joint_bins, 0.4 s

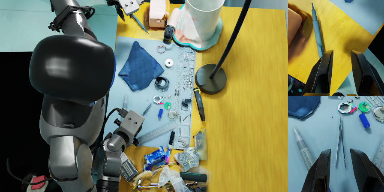R joints -32 -53 72 -49 55 33 -34, 131 4 44, 35 65 -67, 86 -51 -5, 26. L joints 59 74 38 17 -24 -21 -63, 70 375 48, 18 -30 -94, -85 -53 1, 23. Camera 165 -155 915, -2 27 -96, 100 6 0

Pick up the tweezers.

123 127 135 128 130 123 125 81 137 125 134 114 130 135 133 71
